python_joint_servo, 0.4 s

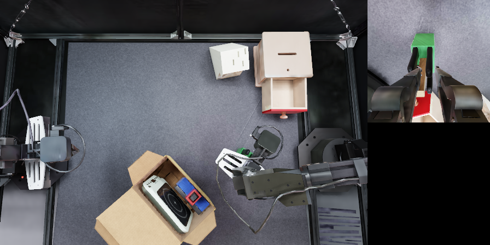R joints 10 -3 21 -9 78 135, -20 -168 129, 15 -14 -98, 54 84 -3, 19. L joints 1 -48 41 2 71 -4, 17 267 228, 4 -45 -89, 99 10 -1, 0. Camera -3 -1 857, 14 0 -99, 0 -100 0
right.servo_j([0.171, -0.044, 0.361, -0.156, 1.369, 2.352])
right.gripper.move(0.019)
left.servo_j([0.017, -0.844, 0.712, 0.034, 1.237, -0.075])
left.gripper.move(0.000)

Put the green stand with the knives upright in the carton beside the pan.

right.servo_j([0.188, -0.065, 0.246, -0.157, 1.505, 2.339])
